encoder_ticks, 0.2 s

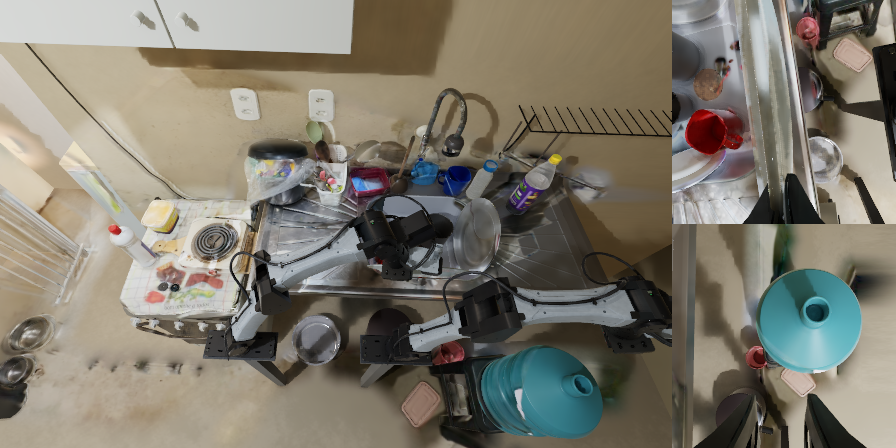R joints -90 110 119 -70 0 0, -1 -689 374, 0 -49 -87, -100 1 0, 25. L joints -71 119 135 -79 1 29, 151 -220 375, 12 -43 -90, -97 13 -20, 4. Camera -185 -38 1098, 54 0 -84, 3 -100 2
1027,3294,3401,1253,2053,2052,25,1241,3399,3582,1144,2061,2378,4

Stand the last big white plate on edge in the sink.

1027,3294,3401,1253,2053,2052,25,1233,3416,3606,1149,2003,2392,0
